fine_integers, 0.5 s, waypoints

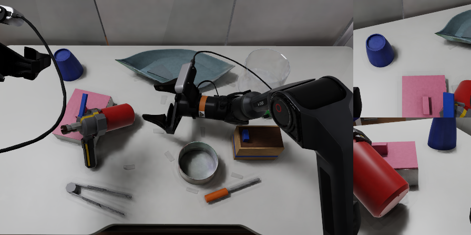R 391 37 77, 25 94 -25, 97 -26 -1, 92. L 362 273 291, 68 -20 -71, -25 -97 2, 88. Camera 0 -28 706, 48 0 -88, 1 -100 0
39091,3735,7737,-16103,-12253,-12409,9173,36236,27306,29065,27722,-3446,11473,8839

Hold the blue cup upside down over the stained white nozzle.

38514,3478,7695,-16076,-12487,-12301,9158,47903,29993,19252,28383,-2791,10901,8802
